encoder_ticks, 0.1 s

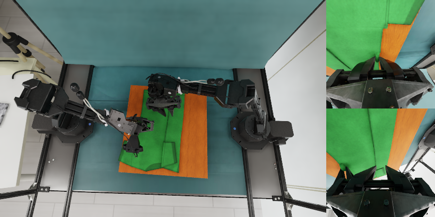R joints -12 33 -28 17 107 87, 33 -29 155, -35 -31 -88, -5 -94 35, 27. L joints -11 8 22 22 65 73, 5 107 90, 35 0 -94, 7 100 2, 11. Camera -225 -14 959, 33 1 -94, 3 -100 0
1914,2422,1733,2237,3260,3035,27,1920,2139,2301,2299,2788,2881,11

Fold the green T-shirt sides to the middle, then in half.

1910,2418,1738,2239,3257,3033,27,1920,2139,2301,2299,2788,2881,0
